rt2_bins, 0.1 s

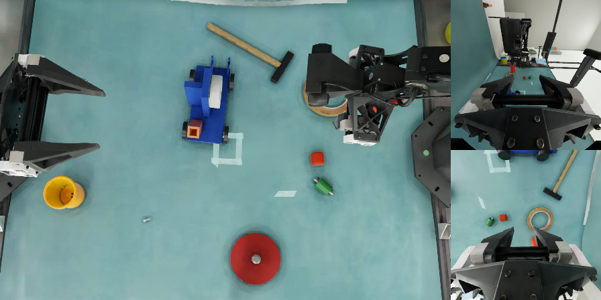R 68 -203 120, 8 18 -98, 99 -10 7, 48. L -8 177 291, -3 -100 -7, -100 2 5, 66. Camera -151 8 782, 21 -1 -98, 1 -100 1

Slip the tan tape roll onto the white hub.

0 131 127 123 114 132 126 76 128 128 128 128 128 128 2
